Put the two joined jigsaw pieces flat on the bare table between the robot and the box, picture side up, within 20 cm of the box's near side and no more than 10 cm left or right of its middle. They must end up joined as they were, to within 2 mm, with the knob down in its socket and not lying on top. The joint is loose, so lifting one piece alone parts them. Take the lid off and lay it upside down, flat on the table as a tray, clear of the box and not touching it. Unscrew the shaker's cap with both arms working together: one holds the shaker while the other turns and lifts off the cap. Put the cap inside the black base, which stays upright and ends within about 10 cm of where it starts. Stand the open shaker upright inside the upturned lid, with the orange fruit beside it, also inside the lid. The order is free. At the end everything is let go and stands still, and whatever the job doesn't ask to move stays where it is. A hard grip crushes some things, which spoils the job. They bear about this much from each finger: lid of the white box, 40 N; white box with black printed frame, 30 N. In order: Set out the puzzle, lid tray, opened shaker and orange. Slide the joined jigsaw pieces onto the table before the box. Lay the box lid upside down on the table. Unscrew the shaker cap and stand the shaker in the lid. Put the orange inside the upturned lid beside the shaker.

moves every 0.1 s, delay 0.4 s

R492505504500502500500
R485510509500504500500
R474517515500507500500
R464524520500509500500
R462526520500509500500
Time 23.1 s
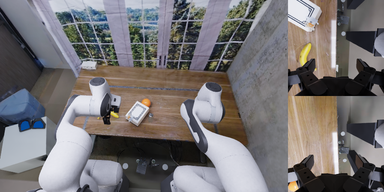C556 R575719354498600496489496401085e567632239 L450721361501600494494495400085e443631247

R460528521499509500493
R460529521499510500493
R459529523499511500495
R458529524499511501500
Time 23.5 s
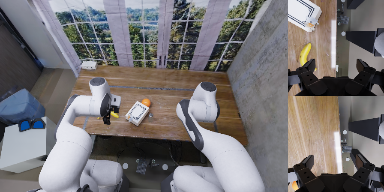C556 R569721358499600498484497401085e566630242 L450721361501600494494495400085e443631247

R457528525499511501500
R457528526499511501500
R468521520499508501500
R467521520499508501495
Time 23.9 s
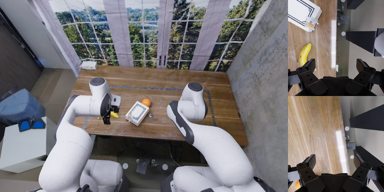C556 R558729363500600498476498403078e565627251 L450721361501600494494495400085e443631247

R465522521499509501495
R460524523499511501500
R456527524499511501500
R455529525499511501500
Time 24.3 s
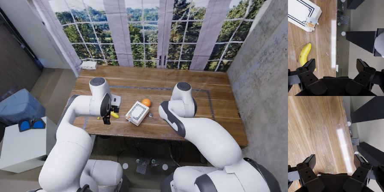C556 R549735369500600499469499405078e564625260 L450721361501600494494495400085e443631247

R457530525499511501500
R460529525499510500495
R464527524499509499495
R468524522499508499500
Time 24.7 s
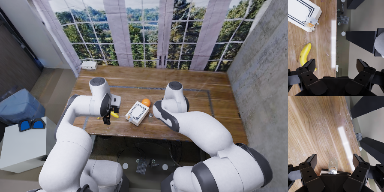C556 R539741375500600500460500408073e563624271 L450721361501600494494495400085e443631247

R477518517500506499500
R480516515500505499500
R483514512500505499500
R484512511500504499500
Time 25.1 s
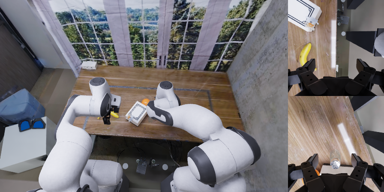C556 R528747381500600499452499412067e562625284 L450721361501600494494495400085e443631247

R485512510500504500500
R486511509500503500500
R488511508500503499500
R488510507500503499500
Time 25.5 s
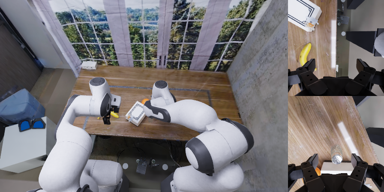C556 R523751385500600499448499415067e562626291 L450721361501600494494495400085e443631247

R488510507500503499500
R489509506
R491508505
R493507504
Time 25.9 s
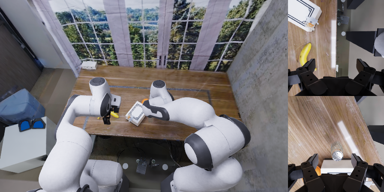C556 R520753387500600499445499416068e561627295 L450721361501600494494495400085e443631247

R495506503
R496505503
R496505502
R496505502
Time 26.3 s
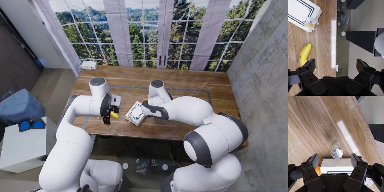C556 R518754388500600499444499417068e561627297 L450721361501600494494495400085e443631247

R496505502
R496505502
R496505502
R496505502
R497504501
R499502501
hold
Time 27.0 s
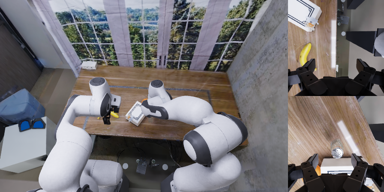C556 R518754388500600499444499417068e561628298 L450721361501600494494495400085e443631247

hold
hold
R499508499
R498517498
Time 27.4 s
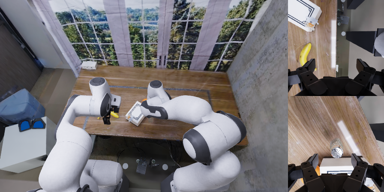C556 R517755388500600499444499417068e561628299 L450721361501600494494495400085e443631247

R497530496
R497541493
R498544493
R500543494
R502534497
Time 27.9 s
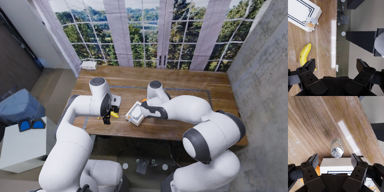C556 R517757389500600499444500417068e561629301 L450721361501600494494495400085e443631247

R504527499
R504520500501501500495
R504516500501501500495
R504510500
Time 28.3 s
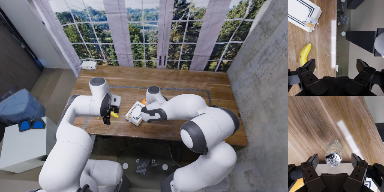C556 R515769387500600499444499417068e560632308 L450721361501600494494495400085e443631247

R504505500
R504502500500500499460
R504500500501500499460
R504499500501500499460
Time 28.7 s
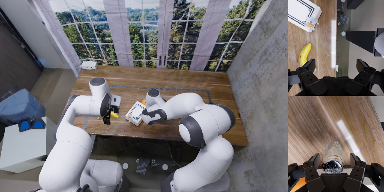C556 R515776387500600499443499418062e560634313 L450721361501600494494495400085e443631247

R504499500500500499460
R505500500500500499460
R505500500500500499460
R505500500500500499460
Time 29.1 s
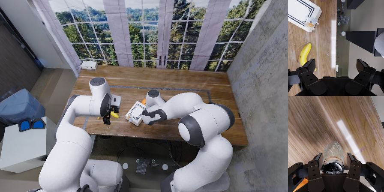C556 R515777387500600499444499417046e560635314 L450721361501600494494495400085e443631247

R505500500
R505500500
R505500500
R505500499
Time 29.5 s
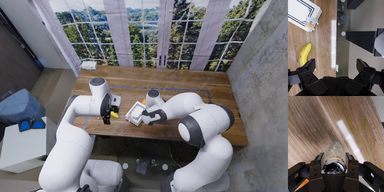C556 R515777387500600499444499417043e560635314 L450721361501600494494495400085e443631247

R505491498 L505507504500495500500
R506482497 L509515508500489501500
R509476501 L516525514501482501500
R512471504 L521535518501478501500
R518473514 L522541519500475501494
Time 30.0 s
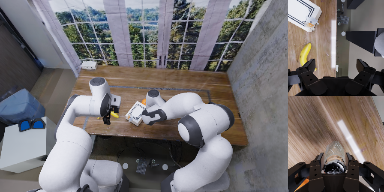C556 R515777387500600499443499418043e560635314 L450721361501600495494495400085e443631247

R524477522 L522543520499473501494
R528483530 L519540519499475501493
R530487534 L517537518499477501500
R526491534498499502490 L515532515500480500500
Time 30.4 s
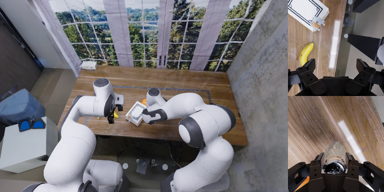C556 R517773389501600500443501418043e560634312 L454726364501600497510497401084e444629251

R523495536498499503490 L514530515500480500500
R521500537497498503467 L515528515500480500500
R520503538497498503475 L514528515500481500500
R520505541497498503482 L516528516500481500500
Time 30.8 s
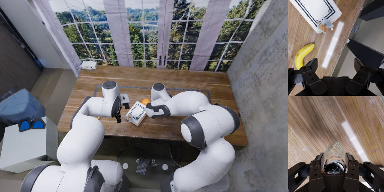C556 R526768397503600502442503418038e562633312 L460736369501600497532497405076e447626261

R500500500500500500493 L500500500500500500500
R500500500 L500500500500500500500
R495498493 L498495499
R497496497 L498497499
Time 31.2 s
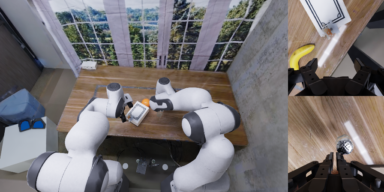C556 R534767408503600502442503419004e564635316 L464743373500600499549499413076e449625269

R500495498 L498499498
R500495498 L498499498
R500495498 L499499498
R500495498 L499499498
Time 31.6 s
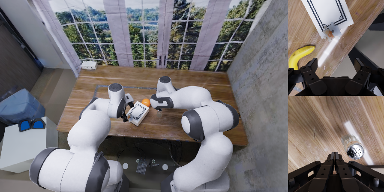C556 R535769410503600501442503418001e565637318 L465744374500600499551499414076e449624271

R500495498 L499499498
R500495498 L503506501499495500500
R500496498 L507512505500490500500
R500497497 L512522510500484500495
R500499497 L517531515500479500495
R499500497 L519535518499478499495
R499500498 L519535518499479499500
R499500498 L517530518499482499500
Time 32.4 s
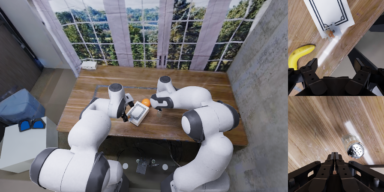C556 R535768410503600502442503419001e565637318 L465745374500600500555500416075e450624272

R499500498 L514525517499485499500
R499500498 L511521515500488500500
R499500498 L508517513500490500500
R499500498 L507515511500492501500
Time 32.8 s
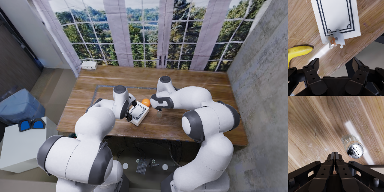C556 R535767410503600502442504419001e565636317 L470752377500600500570500429070e451624280

L505513510500493501500
L505512510500494501500
L506513509500494500500
L506513509500494500500
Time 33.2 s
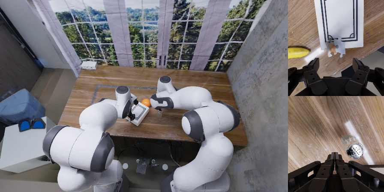C556 R536767410503600502442503419001e565636317 L473757380501600500578499438070e451624288

L505511508500495500500
L503509506500497501500
L502507506
L501506505
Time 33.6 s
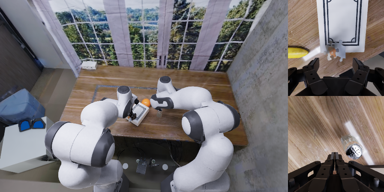C556 R535767410503600502442503419001e565636317 L474759381501600500582499443070e451625292

L501506505
L501506504
L501506504
L502505504
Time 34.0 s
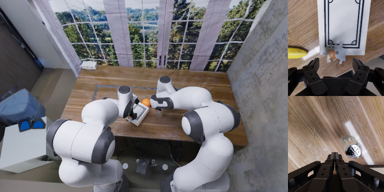C556 R535767409503600502442503419001e565636317 L475761382501600499583499445070e451625294

L502505504
L501505504
L501506504
L501506504
L501506504
L501505504
L501511506
L501516507
L501516507
L501517507
L502515507
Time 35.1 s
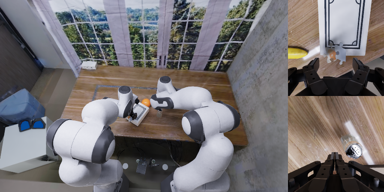C556 R535767410503600502442503419001e565636317 L475761382500600500583500445070e451625295

L502512506
L502511505
L501511504
L501512503
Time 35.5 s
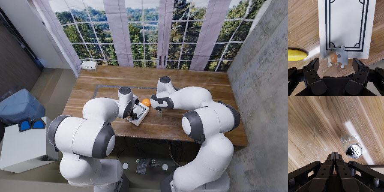C556 R535767410503600502442503419001e565636317 L475764383500600500583500445070e451626298

L501513503
L500511502
L500508502
L500505502
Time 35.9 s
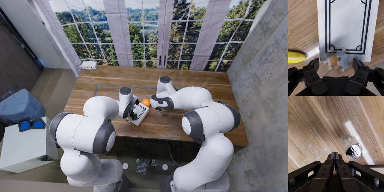C556 R535767410503600502442503419001e565636317 L475767384500600500583500445070e450626301

L500504503
L500503503
L500503503
L500503503
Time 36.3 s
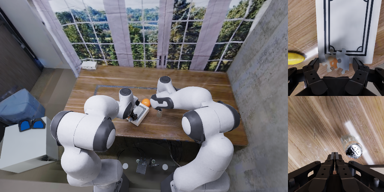C556 R535767410503600502442503419001e565636317 L475769384500600499583500445070e450627303

L500504502
L500504502
L500504502
L500503502
L500503502
L500503502
L500503502
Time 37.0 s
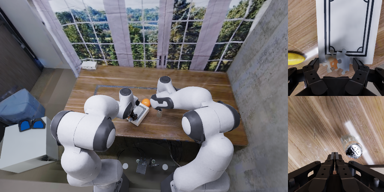C556 R535767410503600502442503419001e565636317 L475769384500600500584500445070e450627304

L500502502
L500502502
L500501501
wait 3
L500501501501500500478
